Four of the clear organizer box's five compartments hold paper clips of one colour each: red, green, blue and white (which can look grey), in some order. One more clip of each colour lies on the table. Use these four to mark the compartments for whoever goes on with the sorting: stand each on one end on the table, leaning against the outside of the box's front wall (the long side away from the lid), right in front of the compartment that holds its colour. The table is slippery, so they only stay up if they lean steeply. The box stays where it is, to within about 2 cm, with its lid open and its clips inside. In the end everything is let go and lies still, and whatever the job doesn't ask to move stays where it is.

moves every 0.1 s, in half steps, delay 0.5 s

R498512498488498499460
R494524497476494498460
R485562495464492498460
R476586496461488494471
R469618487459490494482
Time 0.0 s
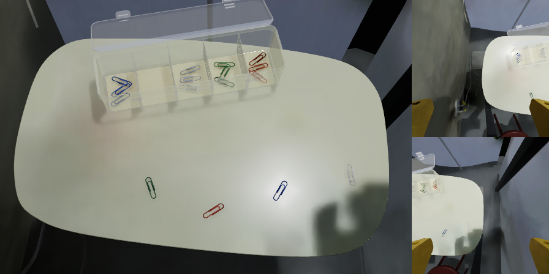C568 R572598315499589545600502499094 L432594315499588548600501501094

R466640485457492492500
R468646485461494492500
R468646483461496492500
R470646483461498492500
R470646483461498492500
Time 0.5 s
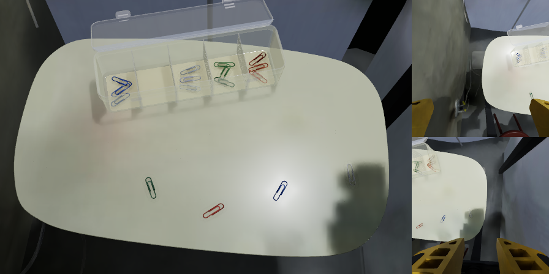C568 R568613313497598521600502505026 L432594315499588548600501501094

R474634483461498490500
R478620484461496490500
R485592491475498493500
R491570495489500493500
R495536494
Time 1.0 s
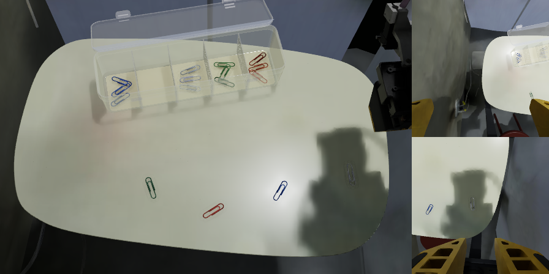C568 R561645310499600493599501511026 L432594315499588548600501501094

R498514496
R500506498
R500504500
R498504500
R498504500
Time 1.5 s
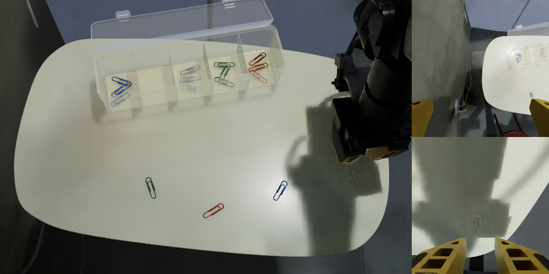C568 R558664308503597476599500514026 L432594315499588548600501501094

R498504500
hold
hold
hold
hold
R500506496496500500500
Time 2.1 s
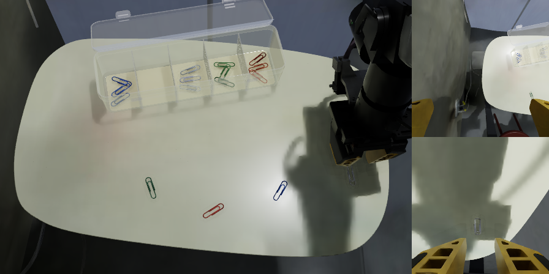C568 R557664308504597476599499513026 L432594315499588548600501501094

R497510492
R497512492494500501500
R497512492494500501500
R497512492492500501500
R495512492494498501500
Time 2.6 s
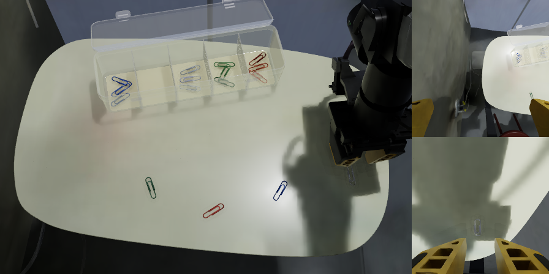C568 R557665308505597476599499513026 L432594315499588548600501501094

R495512492494498501500
R497512492494500501500
R499512494494500501500
R499512494492500501500
R499514494492500501500
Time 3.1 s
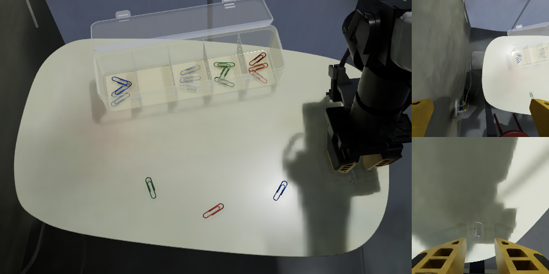C568 R557667306505596471599499513026 L432594315499588548600501501094

R500512496
R500510496494500501500
R500500500500500500500
R500500500
hold
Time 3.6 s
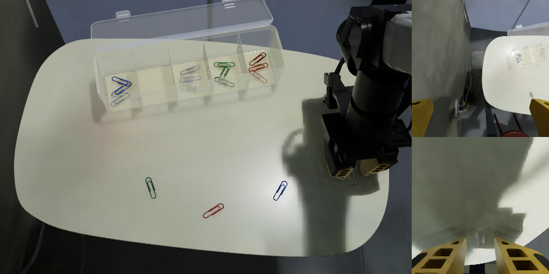C568 R557670304506594466599499514026 L432594315499588548600501501094

hold
R500502496498500500481
R501506494496500500481
R500506496496500500492
R500506496
R500506496
R500506496
R500506496
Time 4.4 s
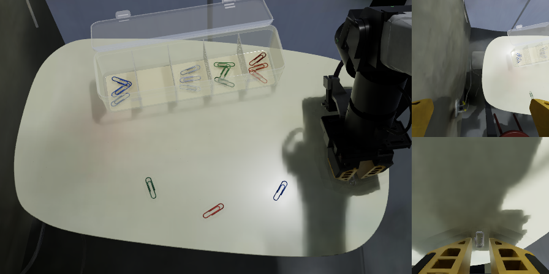C568 R557671304506594466599498514007 L432594315499588548600501501094

R500506496
R500506496
R500506496
R498494502504500502500
R499482510510500503500
R497478510519500504500
R495474509527500505500
R481466512539498508500
R469460515549496509500
R446458518555496510500
R430458519560498512500
R415462519558500514500
R410464519556502514500
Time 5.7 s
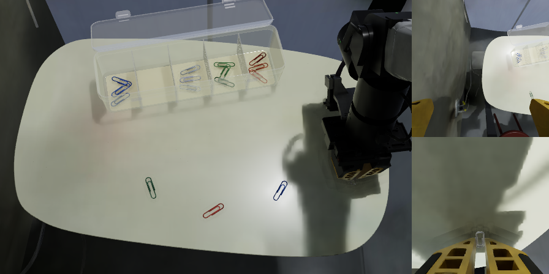C568 R557670305506597476599498514007 L432594315499588548600501501094

R406468520552504515500
R408472522552508513500
R412476523549510511500
R416476525549510511500
R424476528549512511500
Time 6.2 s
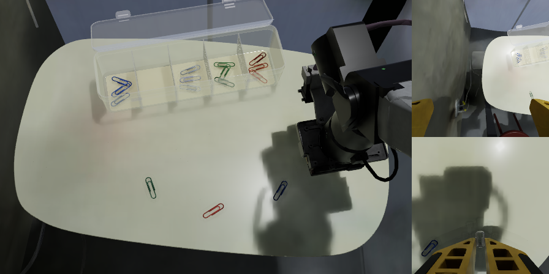C568 R541665310498598518598498520007 L432594315499588548600501501094

R431480529549512509500
R439490528545512505500
R447496528543512504500
R455496529543512504500
R461496528543510504500
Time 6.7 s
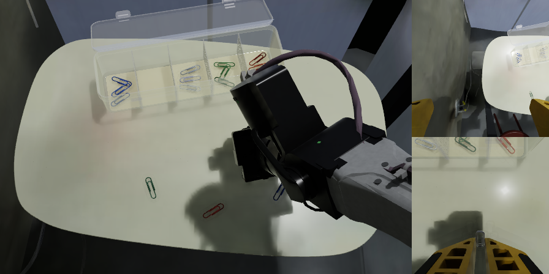C568 R518662315487585552597501523007 L432594315499588548600501501094

R472500525538508502500
R482502522534508498500
R487508526523506494500
R485512530513506491500
R491502525507504493500
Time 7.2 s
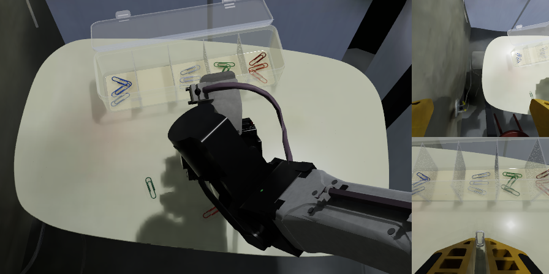C568 R502661321481563576597503523007 L432594315499588548600501501094

R484480524508502499500
R484466522510502503500
R486468522508502503500
R486470520508502503500
R486470520508500503500
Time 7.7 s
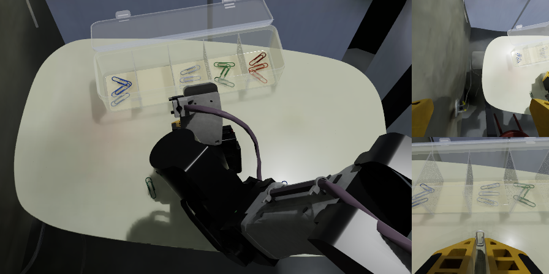C568 R499668324484554583598498520007 L432594315499588548600501501094

R491476513506500503500
R497484508
R499488506
R499488506
R498490504
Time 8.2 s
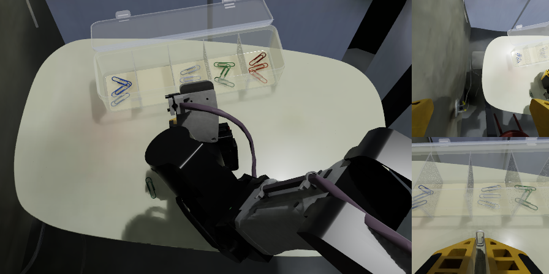C568 R497665325484552584598499520007 L432594315499588548600501501094

R498492502
R498492502
R498492500
R498494500
hold
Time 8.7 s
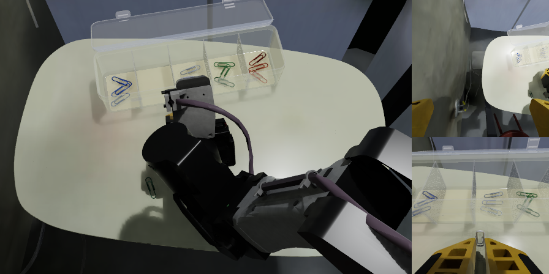C568 R497665326483551584598498520007 L432594315499588548600501501094

hold
hold
R505506506498500498500
R511512513
R514518519496502498500
R516526516492500497500
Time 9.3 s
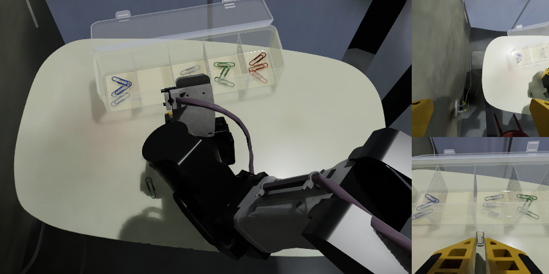C568 R496663326483550585598499520007 L432594315499588548600501501094

R511532511489498495500
R511538509489496493500
R509542505489496493500
R508544503489496493500
R504538502489494493500
R502532500491494495500
R502530498491494495500
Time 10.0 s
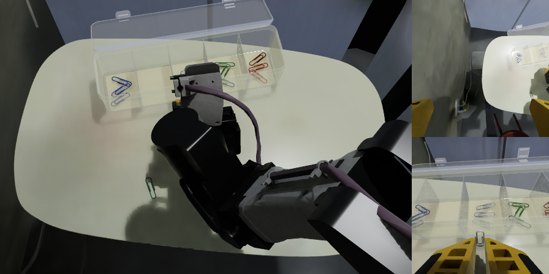C568 R499662331485549586599500517007 L432594315499588548600501501094

R501530494491496495500
R501530494491496495500
R501530494491496495500
R501530494491496495500
R502526496494498497500
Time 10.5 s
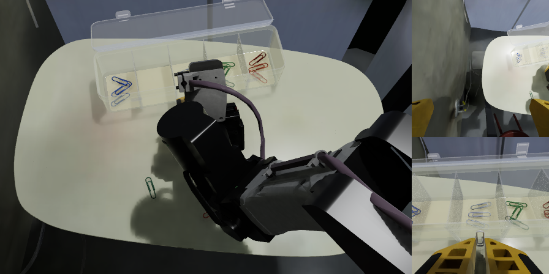C568 R500664332485551585598499517007 L432594315499588548600501501094

R502516496
R502508498
hold
hold
R502502500500500500519
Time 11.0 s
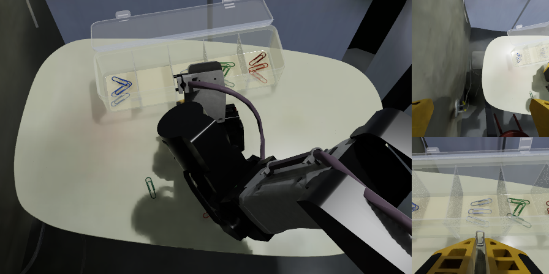C568 R500667331485553583598498518007 L432594315499588548600501501094

R502502500500500500519
R502502498500500500511
hold
hold
hold
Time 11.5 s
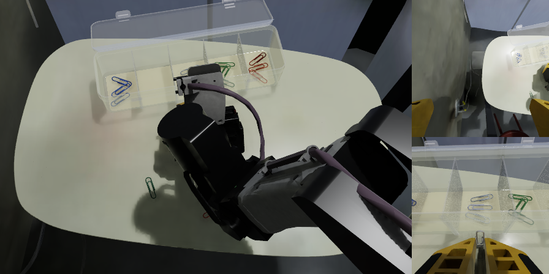C568 R500668331485554583598498519015 L432594315499588548600501501094

R504496483
R507490469
R512486465490506497500
R510476465480514498500
R513456469470526505500
R511444471463534512500
R521438466458542518500
R520438462453548527500
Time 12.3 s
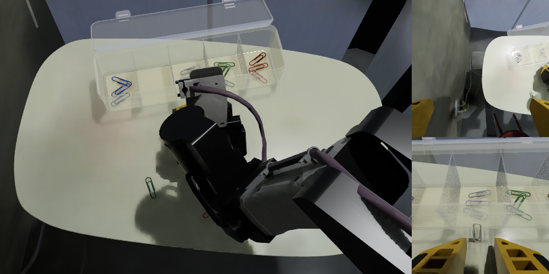C568 R502669329486557581598496519026 L432594315499588548600501501094

R530446459449550533500
R536454460445552536500
R538464456442550538500
R535472454442548540500
R530482457440544544500
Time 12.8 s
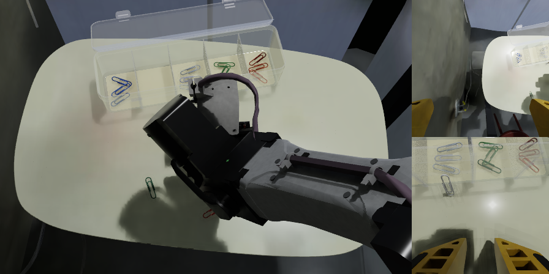C568 R512666316508584554599488504026 L432594315499588548600501501094

R528486457440542544500
R513492467446536546500
R503502474450530543500
R494514481463518534500
R490520485479508526500
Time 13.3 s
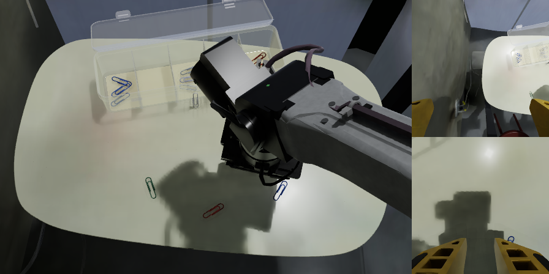C568 R526663306507599510596496471026 L432594315499588548600501501094

R487510491492500517500
R491504491495498511500
R495504488495498507500
R497504488496498504500
R499504490
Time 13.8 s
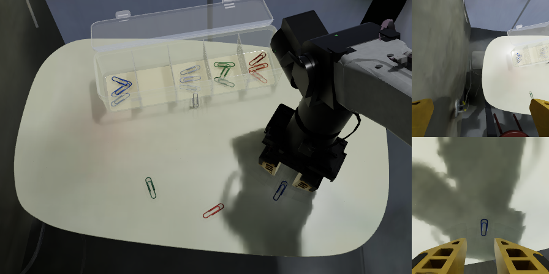C568 R531665301486597480587502451026 L432594315499588548600501501094

R499504490
R499502490
R499500494
hold
hold
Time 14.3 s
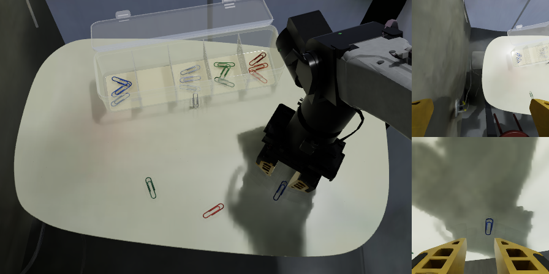C568 R530665301482596479587506451026 L432594315499588548600501501094

hold
R502504498496502498500
R502510498494502499500
R500512500494502499500
R500516500492502497500
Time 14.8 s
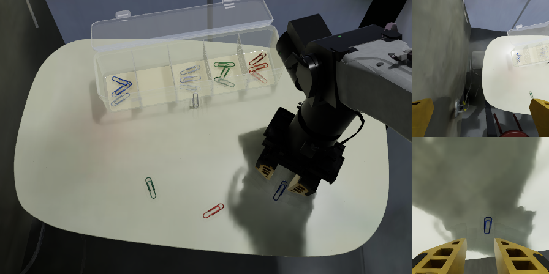C568 R530666300481596478587506451026 L432594315499588548600501501094

R500516500492502497500
R498512502494502497500
R498512504494502497500
R498512504494502497500
R498512504496502496500
R498510504496502498500
R498510504496502498500
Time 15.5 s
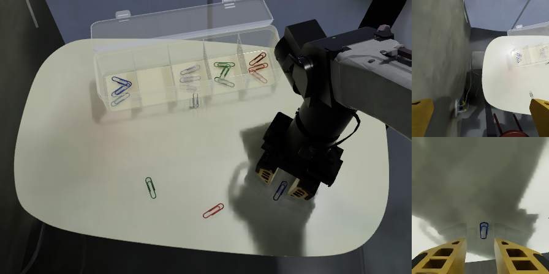C568 R530669298483595473587502451026 L432594315499588548600501501094

R498512504494502497500
R500500500500500500500
hold
hold
hold
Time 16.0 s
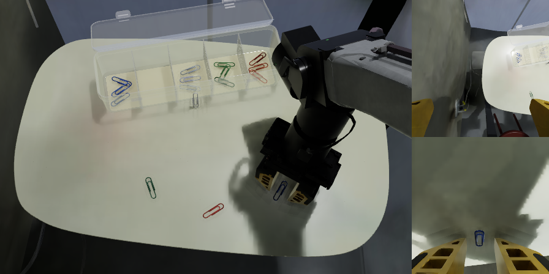C568 R531671297484594469587499451026 L432594315499588548600501501094

R502502496498500498481
R501506494496500498481
R504506496498500498492
R504506498
R504506496
R504506496
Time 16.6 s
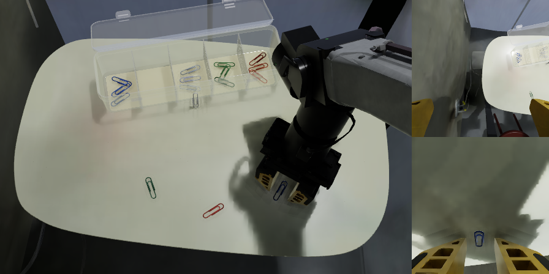C568 R530671297483593468587499451015 L432594315499588548600501501094

R504506496
R504504496
R504504496
R504506496
R500492504504500500500
R499480508508500501500
R497478510518496496500
R495474513525490493500
R484466520539482486500
R472464525548476479500
R455462531558474474500
R443462536564474473500
R432464541566476475500
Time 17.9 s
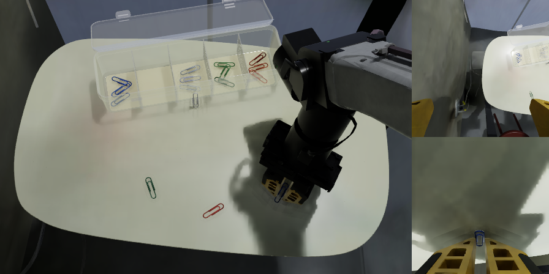C568 R531670296484594471588500452007 L432594315499588548600501501094

R424466544566480477500
R419466549566482479500
R413466555567482483500
R408466562567482487500
R402464564567482491500
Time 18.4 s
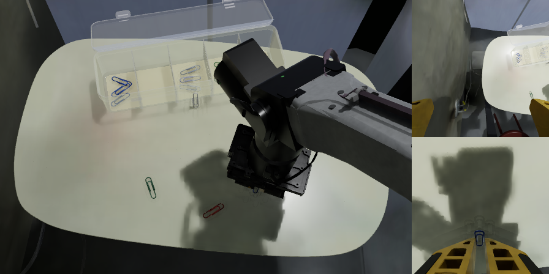C568 R519667300499600502597502475007 L432594315499588548600501501094

R404462562564482493500
R408462560562482496500
R413464557560480496500
R417464555558478496500
R427468548556478496500
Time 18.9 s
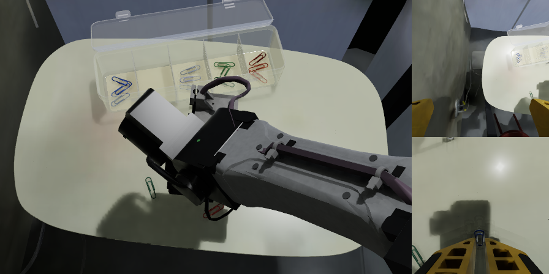C568 R501667306503592539600499494007 L432594315499588548600501501094

R438472543554480494500
R459484530547482491500
R474496523539484488500
R478504524527490485500
R477508527515494486500
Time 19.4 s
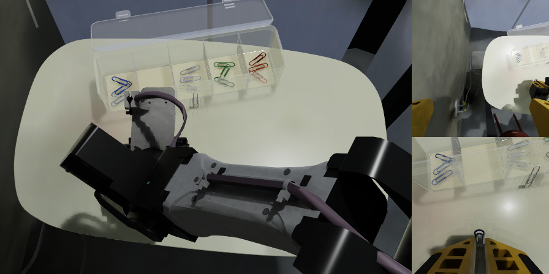C568 R482666316491572569600503509007 L432594315499588548600501501094

R480500522509498491500
R476478521510500499500
R477474514508500503500
R477474514507502505500
R479474514507502505500
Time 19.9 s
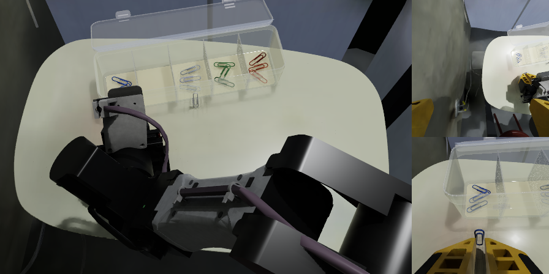C568 R476669321485557581598498520007 L432594315499588548600501501094

R479474514507502505500
R485478510506502503500
R493484507
R496492504
R500496502
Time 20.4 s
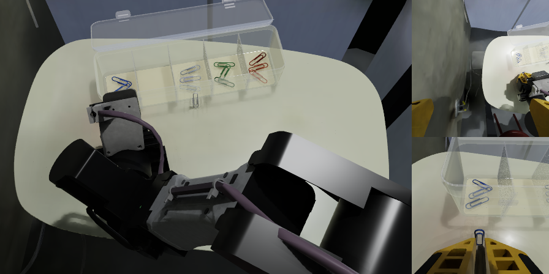C568 R474669322485556581598495521007 L432594315499588548600501501094

hold
hold
hold
R502506504498500500500
R505510508
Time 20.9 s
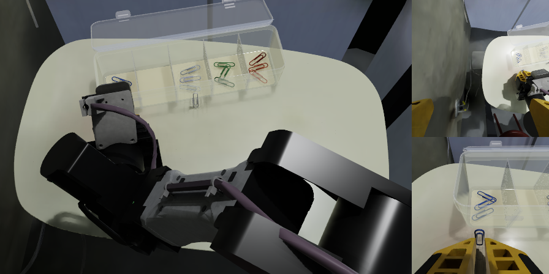C568 R473666324485554583598497520007 L432594315499588548600501501094

R505514508496500500500
R505514510
R505512510494500503500
R501512508494500505500
R499510506494498505500
R496510504494498505500
R494506503496496504500
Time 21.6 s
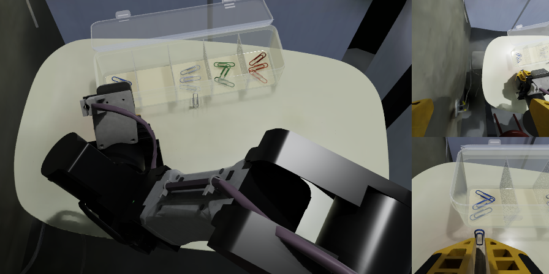C568 R474667324487554583598495519007 L432594315499588548600501501094

R494504501496496504500
R494504501496496504500
R496504500496498504500
R496504500
R496504498
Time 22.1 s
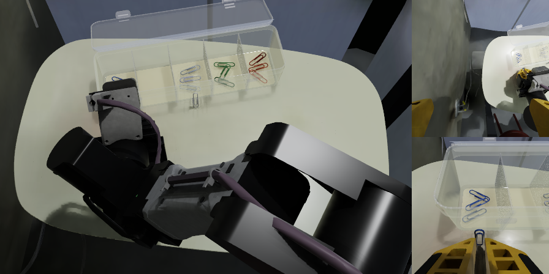C568 R475668325487555583598495518007 L432594315499588548600501501094

R496502498
hold
hold
hold
hold
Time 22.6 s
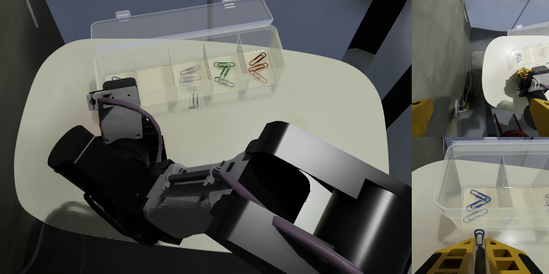C568 R474669326486556582598497519007 L432594315499588548600501501094

R500500500500500500519
R500500500500500500519
R500500500500500500511
hold
hold
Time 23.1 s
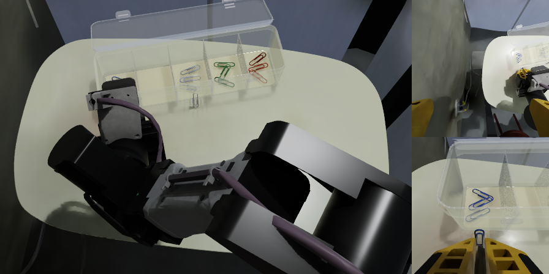C568 R474669325485556581598497520007 L432594315499588548600501501094

hold
R505494485
R507488471
R511484467490510499500
R514480464481518496500
R511458467475532507500
R510452463467544513500
R517446454458554522500
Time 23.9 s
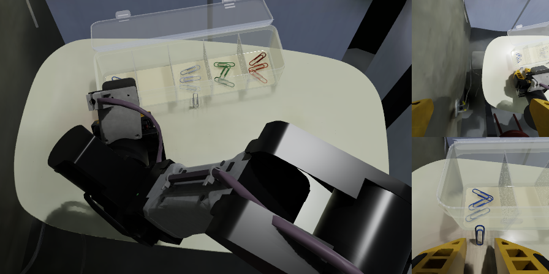C568 R474669325485556581598498519026 L432594315499588548600501501094

R513442450455562533500
R521446446452566541500
R528452443450568545500
R540460444449568548500
R542464443447568548500
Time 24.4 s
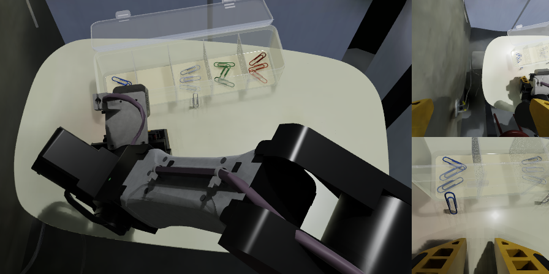C568 R483669316511576564599485501026 L432594315499588548600501501094

R546472437445564550500
R553484430443560550500
R555498426441556550500
R547502429443554554500
R530506437449546555500
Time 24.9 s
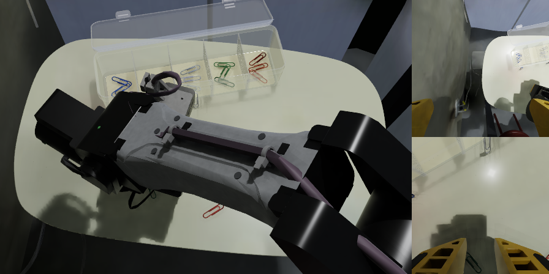C568 R491663306514595530593498462026 L432594315499588548600501501094

R520504444455540553500
R509510451468526540500
R506516457477516529500
R500510466486506518500
R503500474491502509500
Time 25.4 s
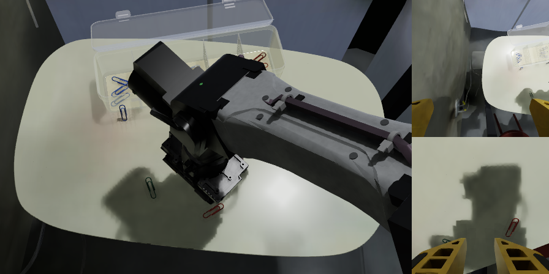C568 R503663298487599497568507427026 L432594315499588548600501501094

R502494480495500507500
R502494484
R504494483
R505496485
R503496490
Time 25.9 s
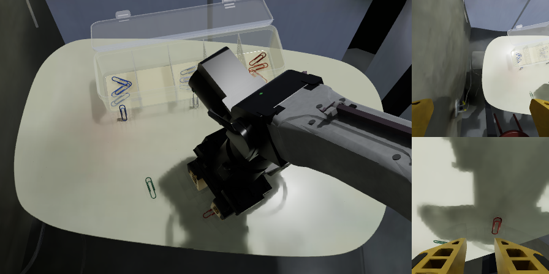C568 R505666294470595487557507418026 L432594315499588548600501501094

R503498494
R502498496
hold
hold
hold
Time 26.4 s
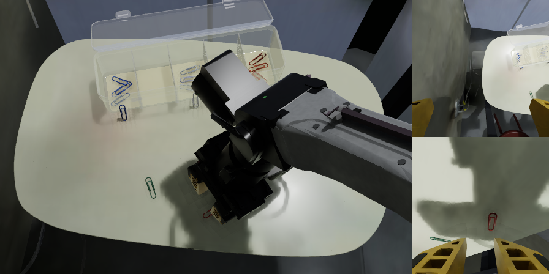C568 R505666292469594486557507418026 L432594315499588548600501501094

hold
R502506498498500498500
R502512498498500496500
R502514498
R504520498493500495500
R504526496491500493500
R504526496491500493500
R504524496493500493500
R504524498493500493500
R504524496493500493500
R504526496491500493500
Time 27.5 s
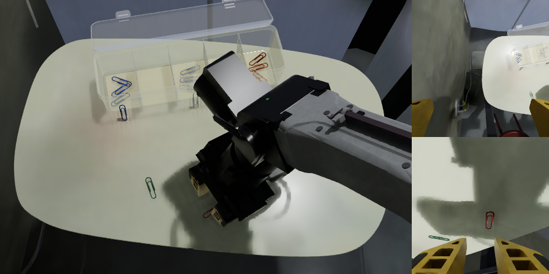C568 R505666291469594484557505418026 L432594315499588548600501501094

R504526496491500493500
R504524496493500493500
R504524496493500493500
R504524496493500493500
R504524496493500493500
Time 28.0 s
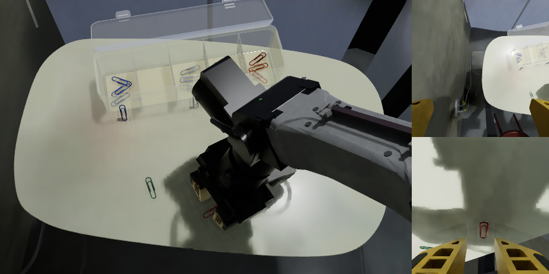C568 R506669290471594481557501418026 L432594315499588548600501501094

R500500500500500500500
hold
hold
hold
R502504498498500498481
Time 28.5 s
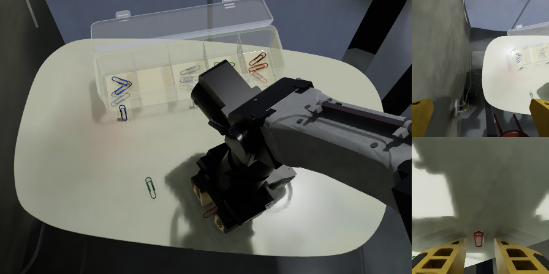C568 R506671290473594479557498418026 L432594315499588548600501501094

R502506496498500498481
R502506498498500498492
R502506498
R502506498
R502506498
R502506498
R502506498
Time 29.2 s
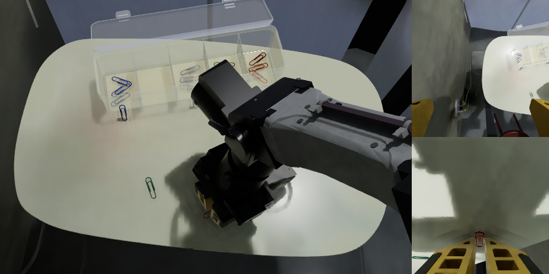C568 R506671290473594479557498418007 L432594315499588548600501501094

R502506498
R502506498
R502506498
R502506498
R502506498
R502506498
R498494502502500502500
R495482507507500505500
R497478508514492497500
R499474508519484488500
R502466522530470475500
R502458536543458467500
R504456562556448462500
R515458571564442457500
R525460584568440457500
R531460589570440459500
R532458595573440464500
R530456597573440468500
